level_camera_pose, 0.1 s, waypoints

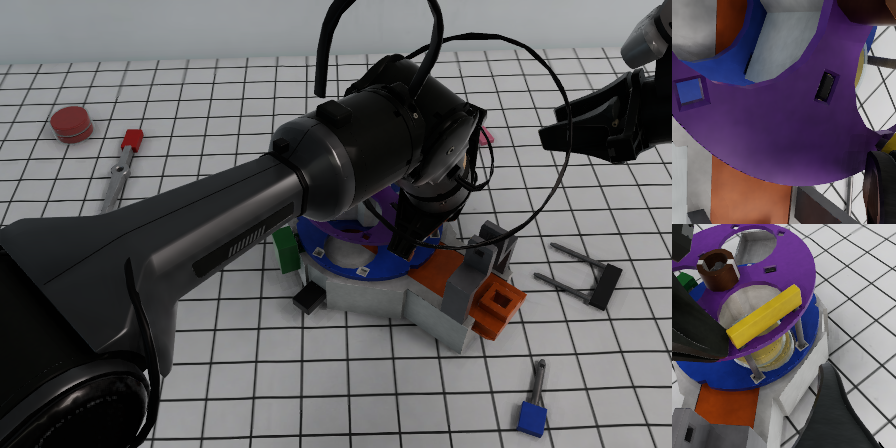R 206 392 439, -77 53 36, 53 20 83, 42. L 95 441 395, 22 84 49, 49 -53 69, 1. Camera 581, -2 77 63, 100 2 0
R552598360423553536553520583042 L524610349522584549549447569001

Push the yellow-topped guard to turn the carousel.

R551598360423553536553519583042 L525610353522585548535447577002
